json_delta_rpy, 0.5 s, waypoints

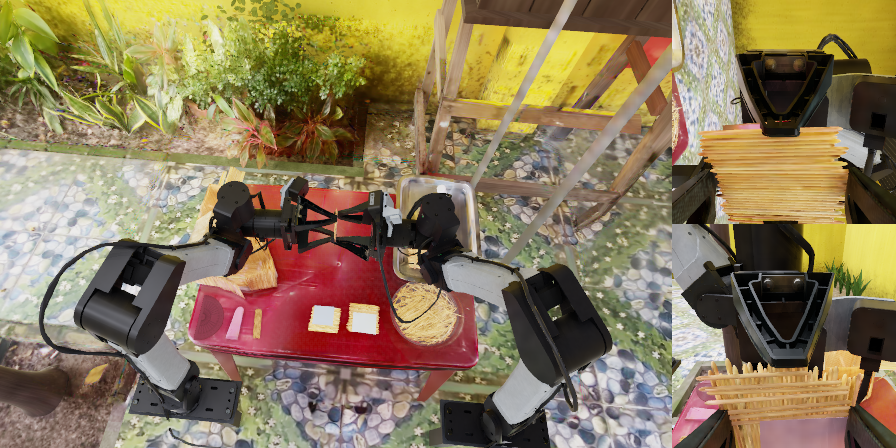R 302 29 228, 2 100 -2, 100 -2 1, 55. L 303 48 226, 3 -100 0, 1 0 100, 65. Camera -94 17 919, 50 2 -86, 8 -100 2

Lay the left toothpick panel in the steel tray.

{"right": {"position": {"x": -0.9, "y": 0.0, "z": -1.1}, "rotation": {"roll": 0.0, "pitch": 0.5, "yaw": 0.5}, "grip": 0.51}, "left": {"position": {"x": 0.0, "y": 0.0, "z": -0.2}, "grip": 0.82}}
